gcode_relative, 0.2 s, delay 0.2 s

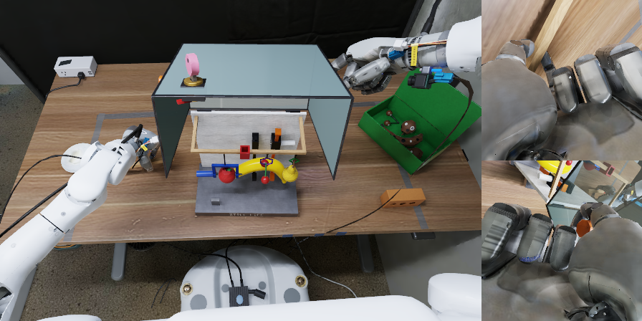R 451 -169 407, -34 59 -73, -89 6 46, 0, tips -53 -161 223, -54 -164 223, -28 -145 132, -7 -147 129, 13 -153 122. L 519 275 61, -5 35 -94, 100 -2 -6, 9, tips -63 157 214, -63 176 216, -33 152 123, -12 153 120, 8 160 113. Camera 33 31 868, 51 -3 -86, -7 -100 0

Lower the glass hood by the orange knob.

T2 G91 G1 X5.6 Y1.4 Z-3.3 A2.9 B-1.0 C-0.2 S0.0
